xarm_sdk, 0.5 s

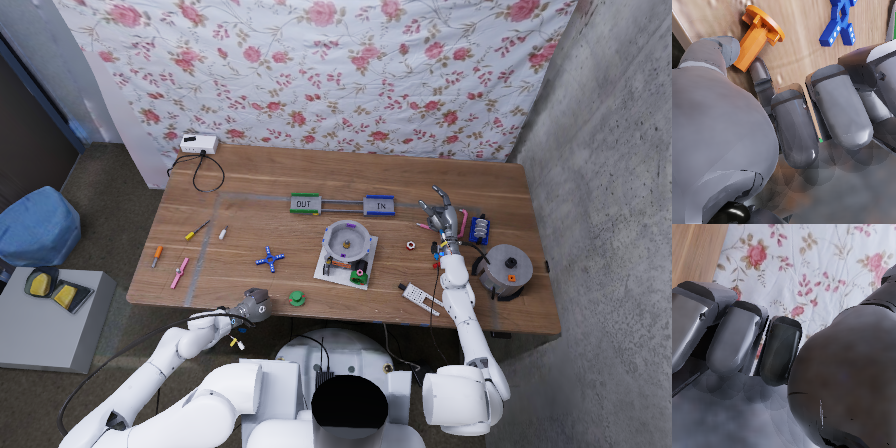R 658 -262 201, 56 83 8, -80 51 31, 94, tips -72 -111 227, -73 -228 226, -21 -142 134, -1 -145 130, 17 -145 120. L 325 289 12, 61 41 -67, 56 -83 0, 12, tips -71 156 213, -73 179 214, -35 150 115, -15 151 116, 7 157 113. Camera -93 26 1264, 51 0 -86, 5 -100 2
right.set_servo_cartesian([658.4, -262.3, 201.3, 75.3, 71.3, 132.0])
right.set_gripper_position(850)
right.move_thumb(-72.4, -111.5, 226.8)
right.move_index(-72.5, -228.2, 226.1)
right.move_middle(-20.6, -141.8, 133.6)
right.move_ring(-0.9, -144.9, 130.0)
right.move_little(17.3, -145.5, 119.5)
left.set_servo_cartesian([324.7, 289.4, 11.6, 179.9, -47.7, 34.3])
left.set_gripper_position(108)
left.move_thumb(-71.1, 156.5, 212.9)
left.move_index(-73.1, 179.3, 214.3)
left.move_middle(-35.4, 149.6, 114.9)
left.move_ring(-15.4, 151.2, 115.5)
left.move_little(7.4, 157.2, 113.0)

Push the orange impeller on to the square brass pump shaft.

left.set_servo_cartesian([324.1, 289.3, 54.6, 179.8, -47.7, 34.5])
left.set_gripper_position(0)
